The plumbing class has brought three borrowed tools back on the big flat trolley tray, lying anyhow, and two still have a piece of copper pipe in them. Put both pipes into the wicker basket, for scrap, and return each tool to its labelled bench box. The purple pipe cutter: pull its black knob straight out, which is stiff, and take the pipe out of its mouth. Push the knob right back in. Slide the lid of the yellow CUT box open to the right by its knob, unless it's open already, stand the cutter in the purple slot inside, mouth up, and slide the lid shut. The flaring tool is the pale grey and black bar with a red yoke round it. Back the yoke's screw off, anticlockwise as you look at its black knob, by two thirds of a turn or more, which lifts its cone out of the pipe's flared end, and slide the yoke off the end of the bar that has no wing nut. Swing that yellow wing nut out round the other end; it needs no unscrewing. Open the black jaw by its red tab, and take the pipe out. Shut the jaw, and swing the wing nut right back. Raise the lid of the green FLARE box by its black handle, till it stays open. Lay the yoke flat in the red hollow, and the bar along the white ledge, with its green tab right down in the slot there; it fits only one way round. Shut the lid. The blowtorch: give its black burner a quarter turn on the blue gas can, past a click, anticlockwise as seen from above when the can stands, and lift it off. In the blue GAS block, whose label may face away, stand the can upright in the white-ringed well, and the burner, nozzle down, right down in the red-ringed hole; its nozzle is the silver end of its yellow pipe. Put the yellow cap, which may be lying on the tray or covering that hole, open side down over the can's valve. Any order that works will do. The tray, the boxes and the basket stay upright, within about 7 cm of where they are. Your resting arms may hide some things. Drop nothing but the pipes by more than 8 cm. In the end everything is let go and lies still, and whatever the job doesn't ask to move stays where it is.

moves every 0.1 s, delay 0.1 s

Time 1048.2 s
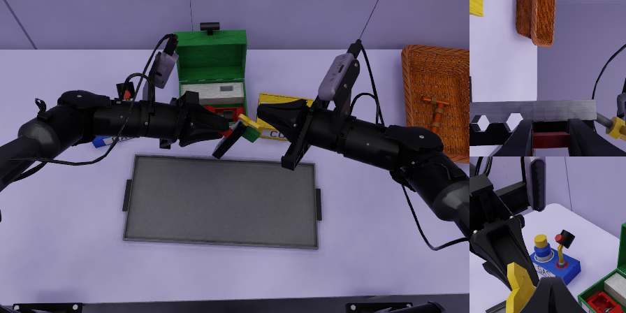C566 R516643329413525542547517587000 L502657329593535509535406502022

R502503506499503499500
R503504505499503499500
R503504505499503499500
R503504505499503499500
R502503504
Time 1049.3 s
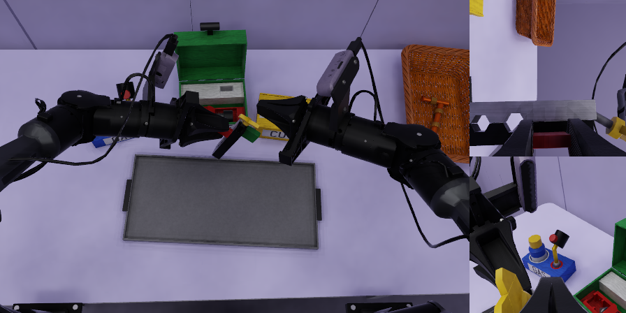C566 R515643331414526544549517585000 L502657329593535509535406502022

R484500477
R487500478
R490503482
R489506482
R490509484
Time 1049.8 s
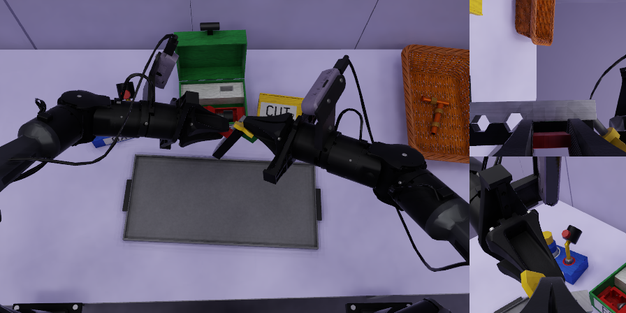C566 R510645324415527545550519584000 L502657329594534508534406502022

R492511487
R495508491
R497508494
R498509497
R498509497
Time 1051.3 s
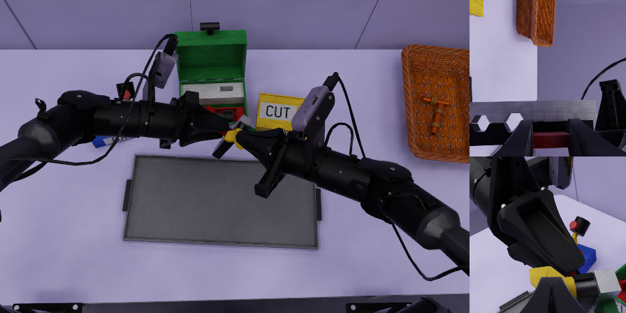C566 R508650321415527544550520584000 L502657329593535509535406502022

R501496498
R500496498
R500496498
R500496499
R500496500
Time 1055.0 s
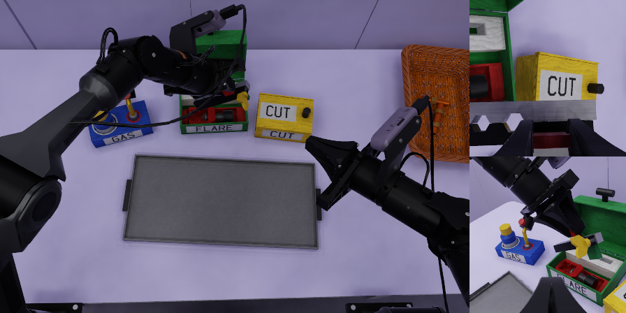C566 R535645317427527563568517571000 L503673360552580529584446498022

L499519535510493523490
L499519531510494523490
L499518528510494522490
L499511520508496515490
L500510517508497515490
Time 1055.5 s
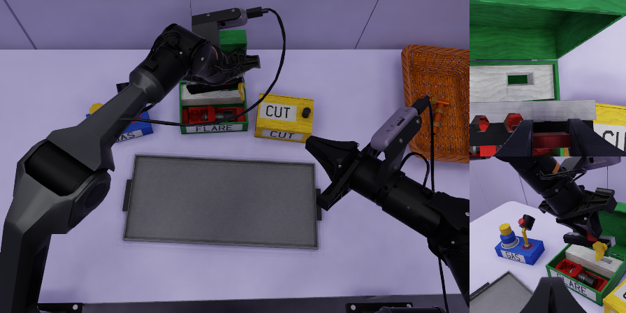C566 R535645317427527563568517571000 L503682371522590539597475502022

L500509515509497515490
L501507514509498514490
L501508511508499510490
L501506509507500507490
L501505508506500505490
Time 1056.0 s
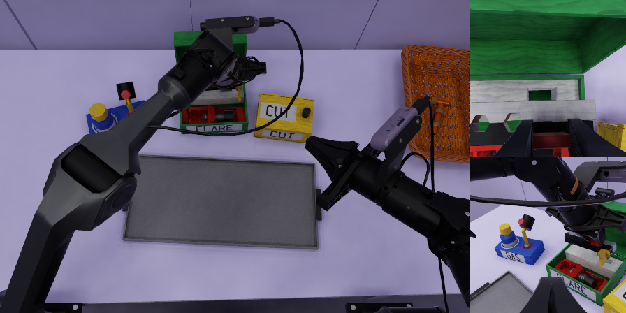C566 R535645317427527563568517571000 L502687374505590543599492505022

L502504508506500504490
L503504507506501504490
L503504507506501504490
L504502507506501503490
L504499507505502502490
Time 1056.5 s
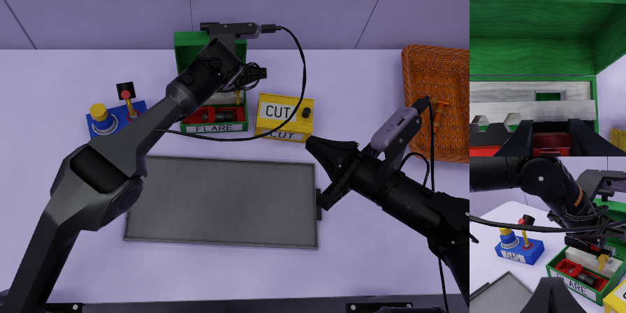C566 R535645317427527563568517571000 L502691374500590545600497507022

L503497507505502501490
L503495507505502501490
L503495507505502501490
L503495507505502501490
L503496506504502501490
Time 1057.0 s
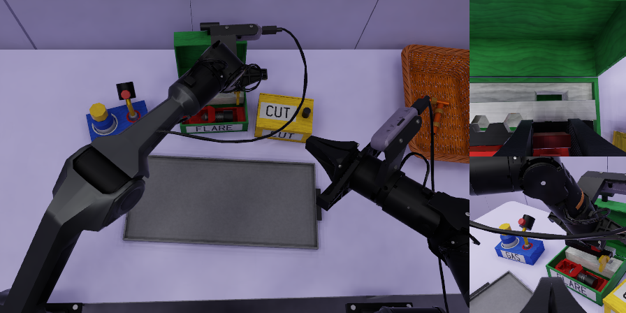C566 R535645317427527563568517571000 L502691375499589546600498507022

L503497504503502500490
L503499503
L502499501
hold
hold
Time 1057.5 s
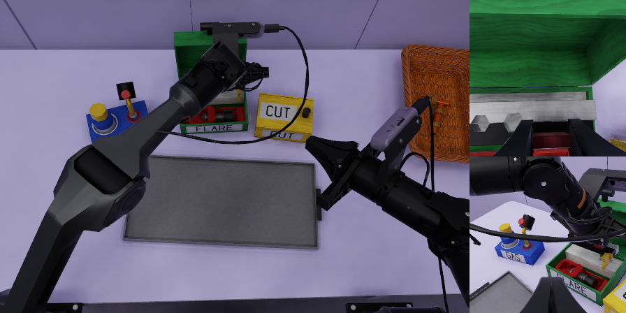C566 R535645317427527563568517571000 L503690376499587548600498506022

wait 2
L498503500
L497505500500499501490
L497505500
L498503501
L499504501
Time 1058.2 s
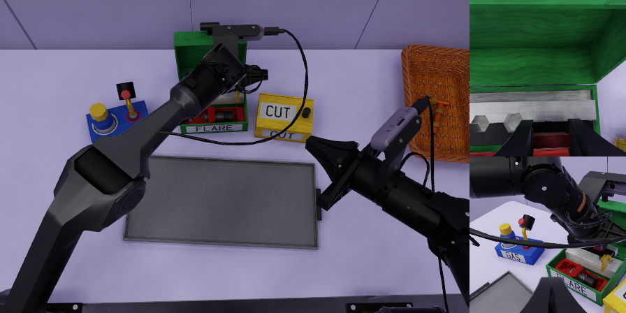C566 R535645317427527563568517571000 L502692376498587548600499505022

L500505501
L499508500
L499510500
L499512501
L499512501
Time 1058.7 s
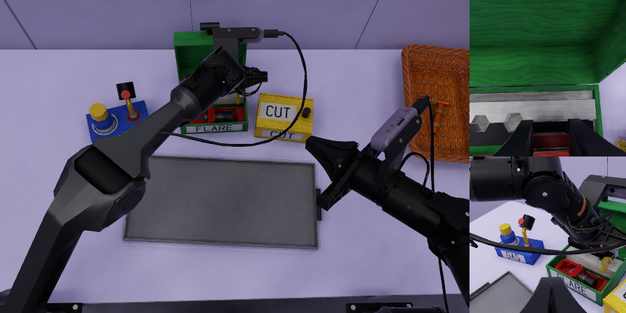C566 R535645317427527563568517571000 L503693376499587549600499505022

L498514501
L498511501
L498510501
L498509501
L498510502
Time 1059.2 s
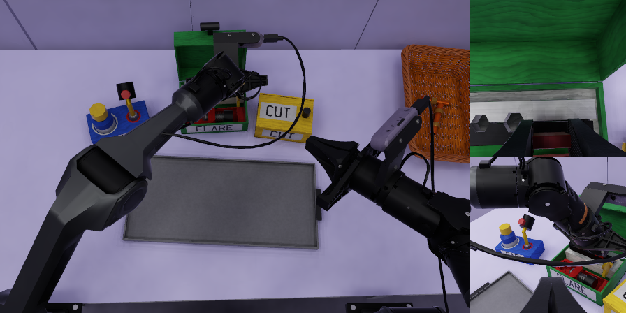C566 R535645317427527563568517571000 L503697377499587549600499505022

L497510502
L497508501
L497506501
L497504501
L497503501
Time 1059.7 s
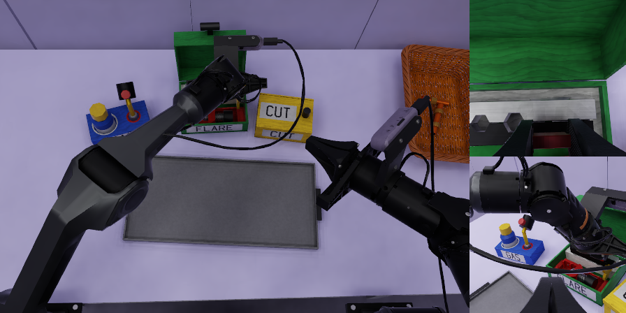C566 R535645317427527563568517571000 L503699377499587549600499505022

L497503501
L497502501
L497502501
L497502501
L498501501
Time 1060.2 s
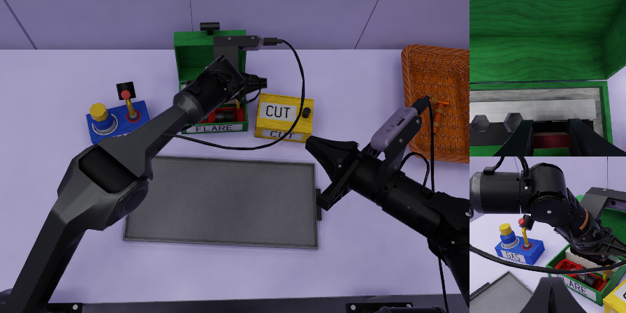C566 R535645317427527563568517571000 L503699377499587549600499505022

hold
L499501500500499500540
L499501500500499500540
L499501500500499500536
L500502499499500500516
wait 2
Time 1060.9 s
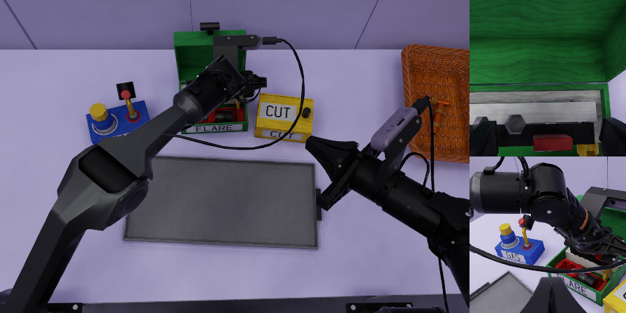C566 R535645317427527563568517571000 L503699377498587549600498506064

hold
hold
L500488499
L500474498
L497456500505499500500
L495443501510499501500
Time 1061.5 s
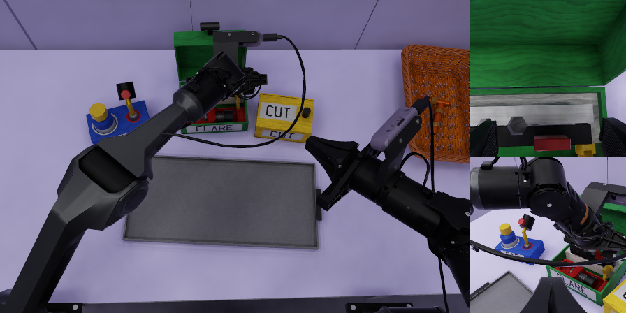C566 R535645317427527563568517571000 L502696377498587549600499506064

L490433507515499501500
L487431510517499501500
L483439517519499502500
L482446525521500501500
L485469528519500501500
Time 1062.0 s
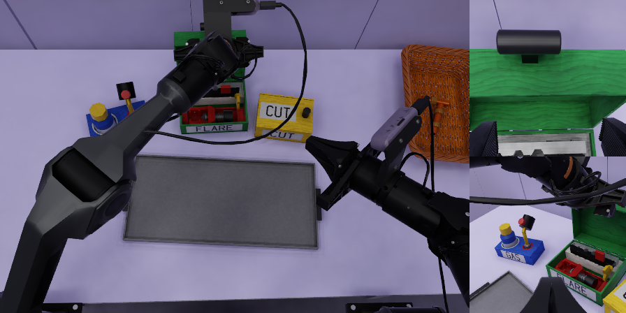C566 R535645317427527563568517571000 L498672382496575566600499506064

L489488527516500501500
L492500523512499501500
L495504518509500500500
L498507515506500500500
L500508511
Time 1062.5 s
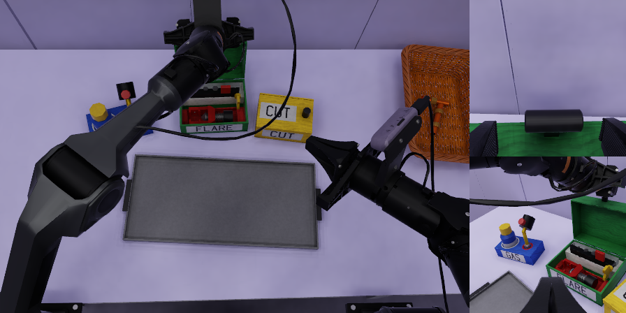C566 R535645317427527563568517571000 L493667392495561579600499507064

L501507509
L501504509
L501501509
L501501509
L500502507
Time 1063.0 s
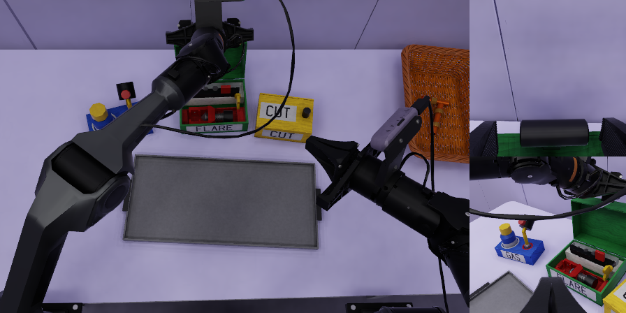C566 R535645317427527563568517571000 L494671395495560580600499507064

L501501505
L502500502
L503498501
L503498501
L502498501
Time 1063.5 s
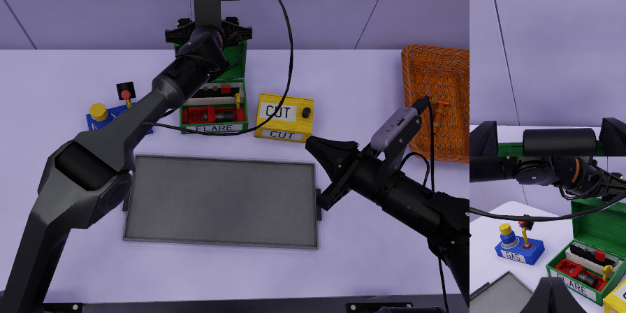C566 R535645317427527563568517571000 L493672396495560580600500507064

L502499500
hold
hold
hold
hold
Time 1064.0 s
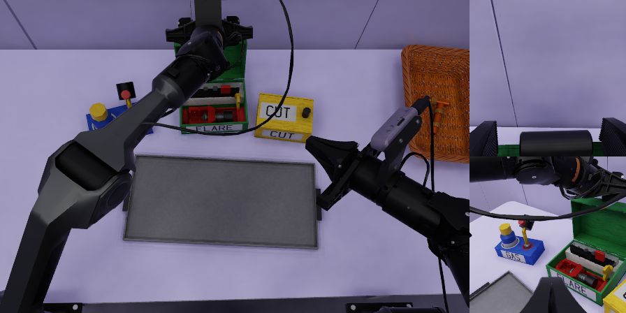C566 R535645317427527563568517571000 L493671397495560580600499506064

L501500499499500500460
L502501498499501500460
L501501498499500500460
L500502499499500501461
L501500484498500500461
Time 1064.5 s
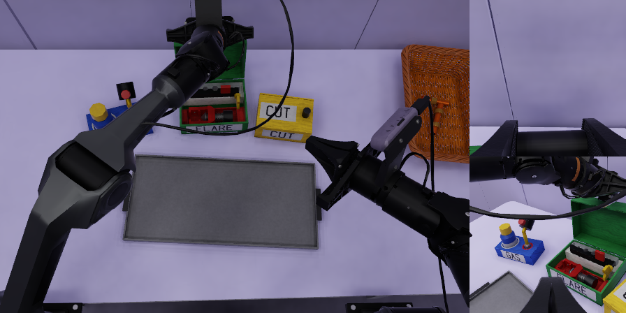C566 R535645317427527563568517571000 L494671397496560580600499506040

L501498469496500500461
L501499464496499500490
L502503461496499500490
L502506458496499500490
L501507461496499500490
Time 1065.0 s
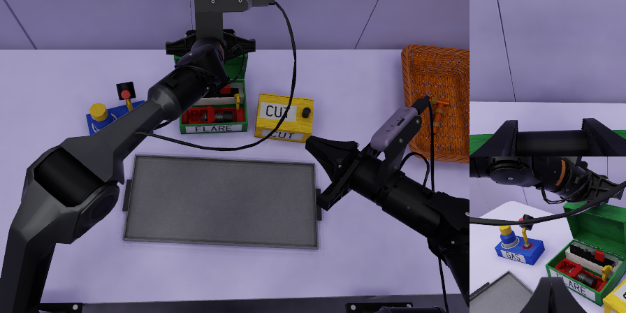C566 R535645317427527563568517571000 L495670385497563578600499505040

L502513461496499500490
L502517461495499500490
L502517464496499500490
L502522465496499501490
L502527465496499500490
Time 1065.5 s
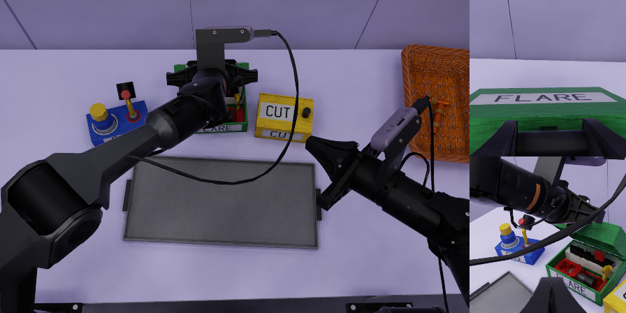C566 R535645317427527563568517571000 L496674370497567574600499505040

L502526469496499500490
L502531471496499501490
L501533474496499501490
L501533477497500501490
L500530482498500501490
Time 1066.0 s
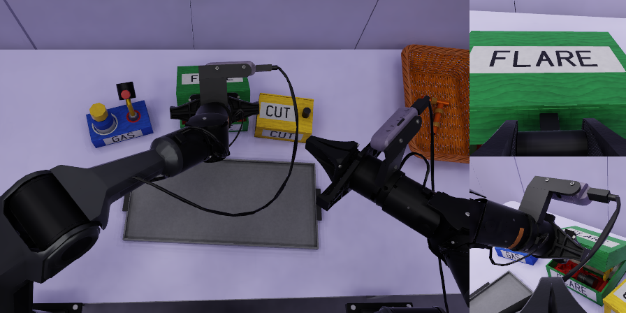C566 R535645317427527563568517571000 L497685358496571570600499506040

L500525487498500501490
L499521491
L499517493
L499513495
L499511496499500501490
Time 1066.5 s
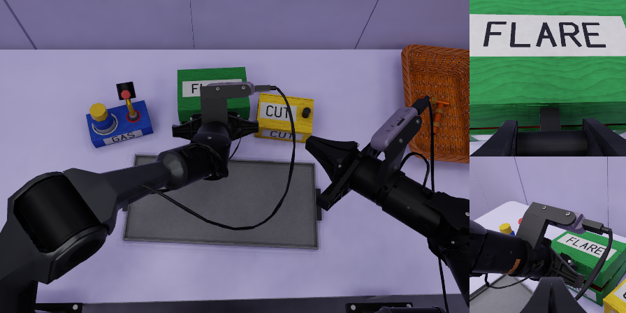C566 R535645317427527563568517571000 L497693353497573568600499506040

L499511496
L499511496
L499512496
L499512496
L499509497499500501490
